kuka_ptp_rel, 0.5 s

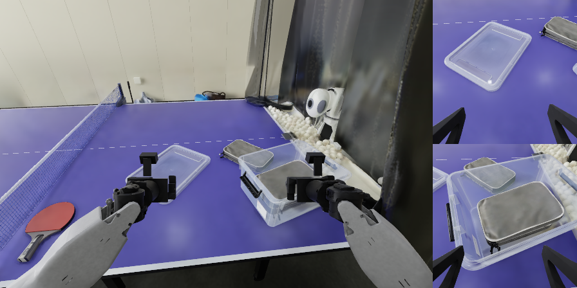R joints -12 -33 17 125 -75 -54 -60, 594 -215 263, 83 0 -55, 0 -100 1, 89. L joints 15 46 -22 -125 83 43 -58, 595 243 264, 84 0 -55, 0 -100 0, 89. Torso joints -342. Base. Head 0 33. Camera 151 59 711, 83 0 -55, 0 -100 0

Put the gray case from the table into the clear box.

SET_base({forward 22.3, left 11.8, turn_left -1.17})
